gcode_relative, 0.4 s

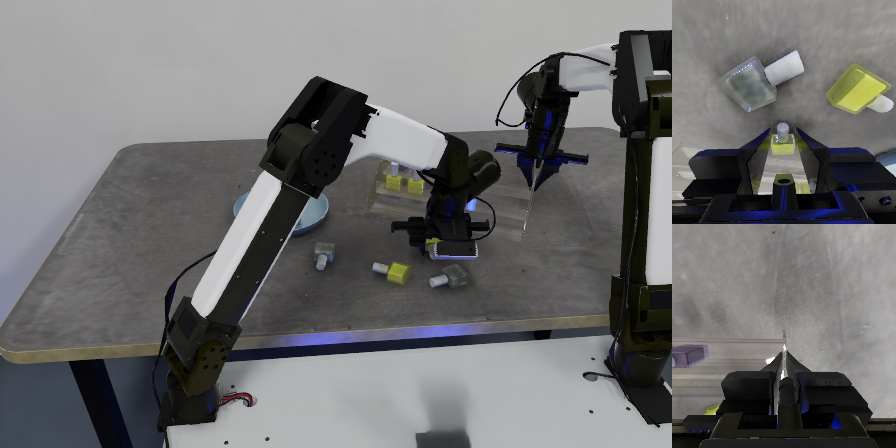R 417 -314 79, 17 -8 -98, -46 -89 0, 4. L 302 -90 19, 38 -4 -93, 11 99 1, 34. Camera -478 156 581, 84 -7 -53, -9 -100 -1

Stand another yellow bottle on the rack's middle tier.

T1 G91 G1 X0.0 Y0.0 Z0.0 A0.0 B0.0 C0.0 S0.0
T2 G91 G1 X0.1 Y0.5 Z-1.9 A0.1 B0.2 C-0.1 S5.0
